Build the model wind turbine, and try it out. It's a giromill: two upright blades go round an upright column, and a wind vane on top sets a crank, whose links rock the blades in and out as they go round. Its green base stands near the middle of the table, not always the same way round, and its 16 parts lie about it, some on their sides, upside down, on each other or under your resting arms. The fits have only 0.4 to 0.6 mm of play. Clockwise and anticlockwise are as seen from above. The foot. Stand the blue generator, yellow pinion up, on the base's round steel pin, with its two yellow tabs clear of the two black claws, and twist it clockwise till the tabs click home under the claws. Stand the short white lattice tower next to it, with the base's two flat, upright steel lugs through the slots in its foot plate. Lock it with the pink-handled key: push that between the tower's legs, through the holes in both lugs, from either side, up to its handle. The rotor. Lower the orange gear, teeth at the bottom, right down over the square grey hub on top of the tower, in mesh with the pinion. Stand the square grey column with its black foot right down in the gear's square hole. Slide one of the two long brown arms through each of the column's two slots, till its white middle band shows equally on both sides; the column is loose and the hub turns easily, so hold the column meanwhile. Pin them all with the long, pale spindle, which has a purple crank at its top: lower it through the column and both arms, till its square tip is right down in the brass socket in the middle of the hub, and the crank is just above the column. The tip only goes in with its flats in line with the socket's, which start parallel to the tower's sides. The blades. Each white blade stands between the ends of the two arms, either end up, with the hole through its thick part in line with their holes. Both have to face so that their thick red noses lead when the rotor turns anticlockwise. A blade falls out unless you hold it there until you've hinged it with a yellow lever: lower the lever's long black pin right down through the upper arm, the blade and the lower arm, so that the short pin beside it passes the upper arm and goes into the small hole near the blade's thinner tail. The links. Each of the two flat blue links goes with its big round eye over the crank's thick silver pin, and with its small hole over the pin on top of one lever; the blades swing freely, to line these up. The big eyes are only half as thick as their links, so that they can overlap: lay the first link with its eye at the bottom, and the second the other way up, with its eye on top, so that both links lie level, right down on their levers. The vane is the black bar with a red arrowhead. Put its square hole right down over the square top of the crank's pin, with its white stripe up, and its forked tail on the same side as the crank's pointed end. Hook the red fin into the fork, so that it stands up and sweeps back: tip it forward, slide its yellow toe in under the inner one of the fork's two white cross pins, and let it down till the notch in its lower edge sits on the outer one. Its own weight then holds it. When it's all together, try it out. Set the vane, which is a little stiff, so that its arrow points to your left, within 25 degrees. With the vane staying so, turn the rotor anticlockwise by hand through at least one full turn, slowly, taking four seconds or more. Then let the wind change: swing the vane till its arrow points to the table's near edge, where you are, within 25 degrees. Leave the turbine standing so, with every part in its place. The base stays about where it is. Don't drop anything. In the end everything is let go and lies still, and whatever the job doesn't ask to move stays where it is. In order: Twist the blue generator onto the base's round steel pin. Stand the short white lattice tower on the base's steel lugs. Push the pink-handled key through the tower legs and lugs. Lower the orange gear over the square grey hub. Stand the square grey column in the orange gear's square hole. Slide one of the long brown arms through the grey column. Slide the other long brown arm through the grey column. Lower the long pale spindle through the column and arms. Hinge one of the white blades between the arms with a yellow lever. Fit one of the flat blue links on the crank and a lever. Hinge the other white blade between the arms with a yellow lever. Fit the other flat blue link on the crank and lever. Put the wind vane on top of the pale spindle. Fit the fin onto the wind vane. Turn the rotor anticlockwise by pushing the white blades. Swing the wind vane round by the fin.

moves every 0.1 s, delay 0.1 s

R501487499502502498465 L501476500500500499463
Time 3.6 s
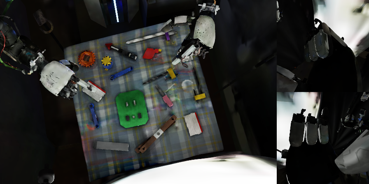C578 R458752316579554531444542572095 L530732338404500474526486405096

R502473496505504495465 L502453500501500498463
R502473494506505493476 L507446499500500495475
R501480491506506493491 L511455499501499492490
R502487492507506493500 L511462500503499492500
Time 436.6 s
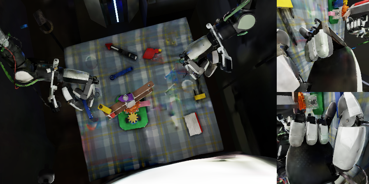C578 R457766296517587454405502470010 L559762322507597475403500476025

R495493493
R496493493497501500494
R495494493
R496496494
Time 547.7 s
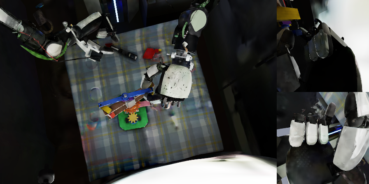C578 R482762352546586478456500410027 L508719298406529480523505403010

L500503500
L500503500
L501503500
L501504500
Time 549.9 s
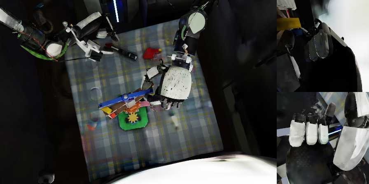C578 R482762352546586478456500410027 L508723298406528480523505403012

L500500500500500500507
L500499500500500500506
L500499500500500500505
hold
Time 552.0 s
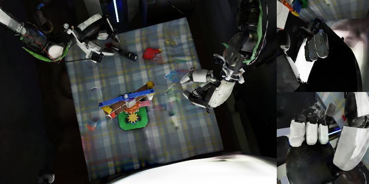C578 R483767352546586478457500410028 L543733303402516486521567429023

R502514500 L520512501515497505500
R502511500 L515509500512498505500
R501507500 L508505500507499503500
R501504500 L506505500506499502500
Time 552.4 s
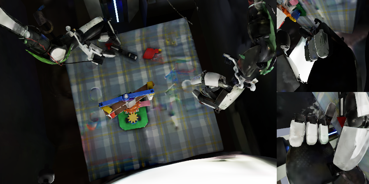C578 R483771352546586478457500410028 L550737304402513485519578441023

L507505501505499502500
L507506501505499502500
L507505501505499502500
L507504500505499502500
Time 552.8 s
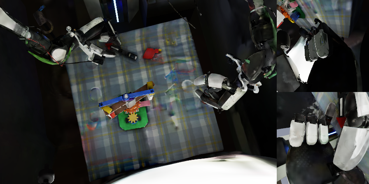C578 R483771352546586478457501410028 L552739304402511485518583447023

L506504500505500502500
L505504500505500502500
L503503500503499501500
hold
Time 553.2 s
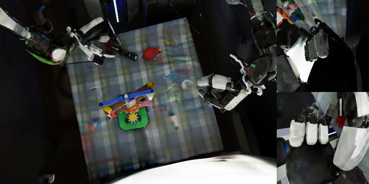C578 R483771352546586478457501410028 L555740304402510484517586451023

hold
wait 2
R499501500
R499502500
R498503501
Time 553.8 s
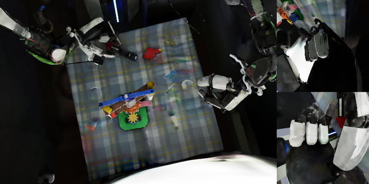C578 R483772352546586478456500410028 L555740305402510485517586452023

R499503501
R499504501
R499503501
R499503501
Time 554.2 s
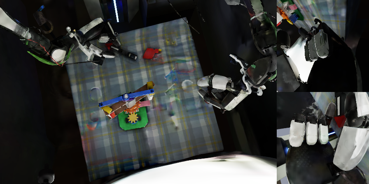C578 R483773352546586478456500410028 L555740305402510485516586452023

R500504500
R500504500
R500500500
R500500500500500500500
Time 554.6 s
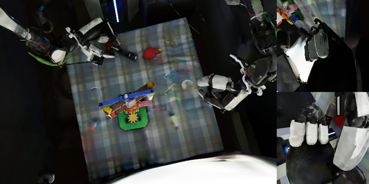C578 R482773352547585478457501410028 L554740305402510485516586452023

hold
hold
R500501500500500500492
R501502500500500500492
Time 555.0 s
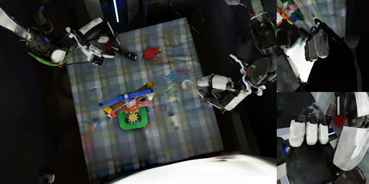C578 R482773352547585478457501410028 L554740305402510485516586452023

R501502500
hold
hold
hold
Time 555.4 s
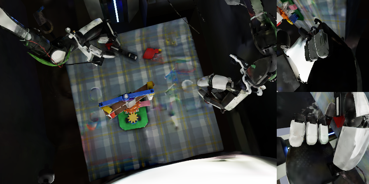C578 R482773352547585478457501410025 L554740305402510485516586452023

hold
R501501501500500500489
R500501501500500500489
R500500502500500500493
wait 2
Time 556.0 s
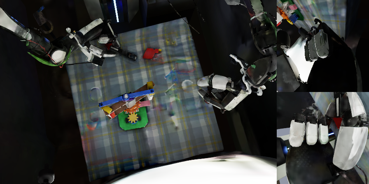C578 R483773351547585477456500410015 L554740305402510485516586452023

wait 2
R500502500501500500495
R501503499500500500495
R502503499
R501502500
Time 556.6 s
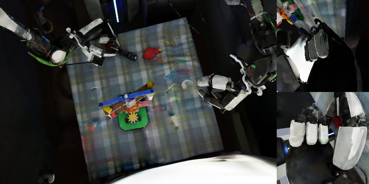C578 R483773352548585478457501410012 L554740305402510485516586452023

R500502499
R500502499
R501504499
R501503498
R501503499
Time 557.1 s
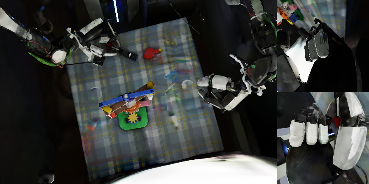C578 R483773352548585479457502410012 L554740305402510485516586452023

R500503498
R499503498
R499502499500500501491
R499502499500500501491
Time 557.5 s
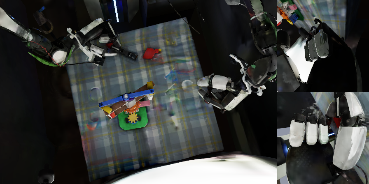C578 R484773352548585479457502410012 L554740305402510485516586452023

R499502499500500501492
R499502499500500501492
R499501499500501501492
R498501499
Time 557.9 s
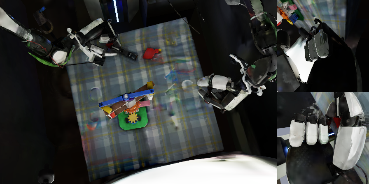C578 R484773352548585479457502410012 L554740305402510485516586452023

R498500499
R498500499
R498500499
R498500499
R498500499
R500500500
R500500500
hold
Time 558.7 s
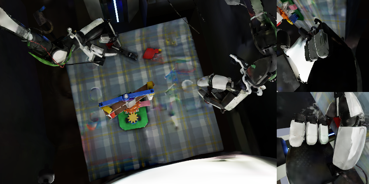C578 R484773352548585479457502410012 L554740305402510485516586452023

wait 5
R500489500
R500477500
R501468500
R502463499499499496493
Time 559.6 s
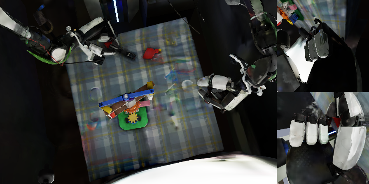C578 R482770352543588479456500410011 L554740305402510485516586452023

R504473500499499496493
R503485501500499497493
R503491501500499497493
R504492502500499497493
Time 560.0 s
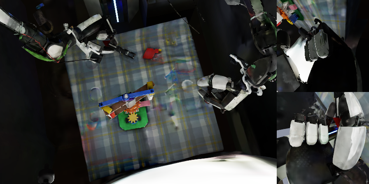C578 R482765351544587478456500410011 L554740305402510485516586452023

R505493502500499497493
R505493503501499496493
R503494502501499497493
R501497501
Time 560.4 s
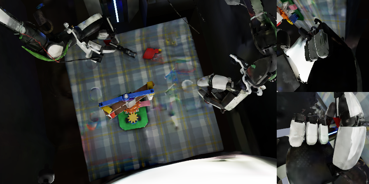C578 R483764352546586479456501410011 L554740305402510485516586452023

hold
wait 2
R514497495502505501493
R528494489504510503493
R536492486504512503493
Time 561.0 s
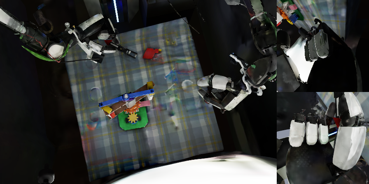C578 R486763349541588478450502414011 L554740305402510485516586452023

R537487487504510500493
R535484487503510498493
R534483485503511498493
R523489491502508499493
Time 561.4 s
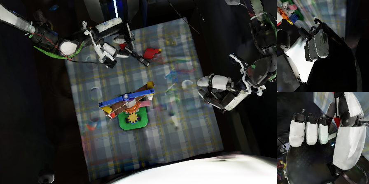C578 R498759344538590477439506421011 L554740305402510485516586452023

R528481486502510498493
R536473479504515497493
R543463471504518494493
R541461472504518494493
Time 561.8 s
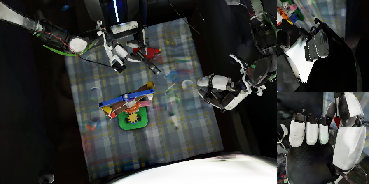C578 R509750337536590475426512434011 L554740305402510485516586452023

R536460472503519495493
R532459471503519495493
R527460471503519495493
R524462470503519496493
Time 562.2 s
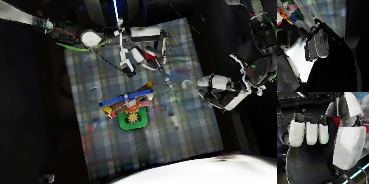C578 R523733323535589470411522460011 L554740305402510485516586452023

R518465469503520497493
R514466469503520498493
R508473473505520500493
R505474473503520501493
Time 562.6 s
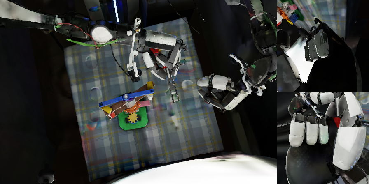C578 R528721312528591469404525487011 L554740305402510485516586452023

R501475471498520503493
R498477472499520505493
R494484478502520506493
R492487481503519506493
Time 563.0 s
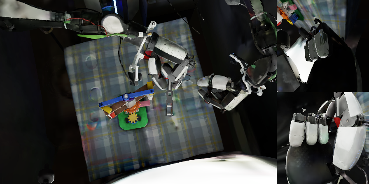C578 R527714302515591463403521511011 L554740305402510485516586452023

R490490484502519507493
R488492485502519507493
R487494488502519508493
R486495490502519508493
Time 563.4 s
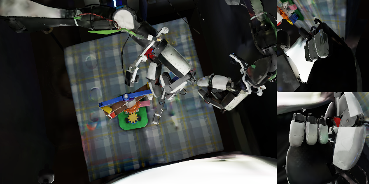C578 R521710294494593465409509540011 L554740305402510485516586452023

R485495493501519507493
R485496495500519507493
R485496497500519507493
R484496499500519507493
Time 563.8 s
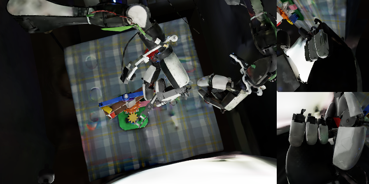C578 R514709292479593469420501560011 L554740305402510485516586452023

R485496501499520506493
R485497503498520505493
R487498506497520505493
R487499508496520504493
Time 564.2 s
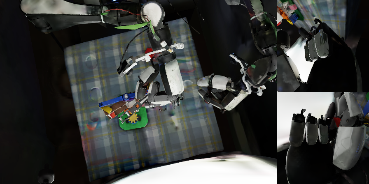C578 R507707292464590477442498581011 L554740305402510485516586452023

R494499506497512503493
R495501507498510502493
R494500507497512501493
R492500507496512502493
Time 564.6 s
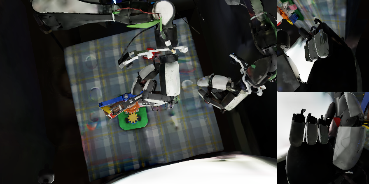C578 R504707294459589480457500590011 L554740305402510485516586452023

R496500504498507502493
R498501505498506501493
R497501506497508500493
R495500507496509501493
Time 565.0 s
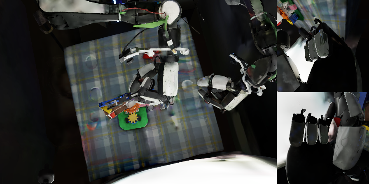C578 R502707296456588482467503594011 L554740305402510485516586452023

R496501507496509501493
R497501505497507501493
R499501503499504501493
hold
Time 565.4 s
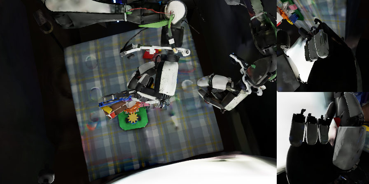C578 R501707298454587483475506597011 L554740305402510485516586452023

hold
hold
hold
R500502500
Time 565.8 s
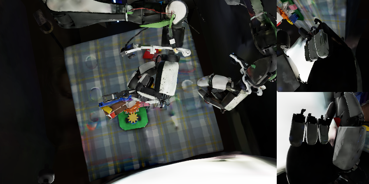C578 R501707298454587483476506597011 L554740305402510485516586452023

R500504501500500501493
R500506501501500502493
R500506501
R500506502501500502493
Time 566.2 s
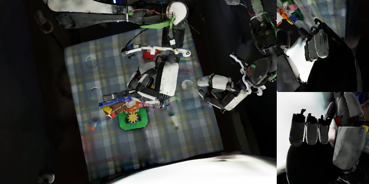C578 R501709298452586484476505597011 L554740305402510485516586452023

R500506502
R500505501
R500505500
R500505500
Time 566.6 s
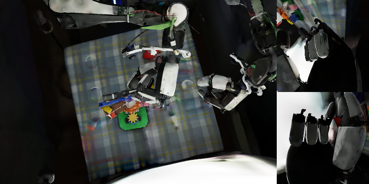C578 R501711298451586484476504597011 L554740305402510485516586452023

R500505500
R500503500
hold
hold
